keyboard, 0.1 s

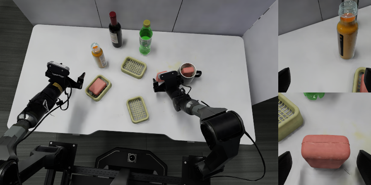R 132 866 344, -24 63 74, 95 0 31, 86. L -280 746 330, 19 57 80, 93 17 -34, 98. Camera 921, 1 95 30, 100 -1 0

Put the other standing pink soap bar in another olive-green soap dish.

R> a1 f1 w1 x1
